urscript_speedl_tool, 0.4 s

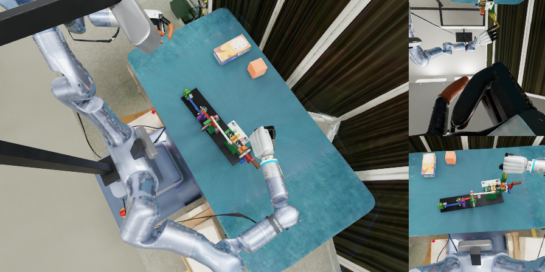R 253 779 189, 33 91 25, -60 0 80, 15, tips -34 96 110, -57 111 137, -43 77 79, -57 76 66, -73 78 56. L -145 649 527, 59 3 -81, 81 -1 59, 26, tips 13 94 119, 35 123 141, 30 83 80, 44 81 69, 59 84 56. Camera 1051, 0 97 24, 100 0 0

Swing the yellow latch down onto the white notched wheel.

speedl(in_tool([0.010, -0.001, -0.012, 0.01, -0.06, 0.00]), a=5) # right
rq_move(255) # right
set_thumb([0.000, 0.000, 0.000]) # right
set_index([0.000, 0.000, 0.000]) # right
set_middle([0.000, 0.000, 0.000]) # right
set_ring([0.000, 0.000, 0.000]) # right
set_little([0.000, 0.000, 0.000]) # right
speedl(in_tool([0.000, 0.000, 0.000, 0.00, 0.00, 0.00]), a=5) # left
rq_move(185) # left
set_thumb([0.000, 0.000, 0.000]) # left
set_index([0.000, 0.000, 0.000]) # left
set_middle([0.000, 0.000, 0.000]) # left
set_ring([0.000, 0.000, 0.000]) # left
set_little([0.000, 0.000, 0.000]) # left
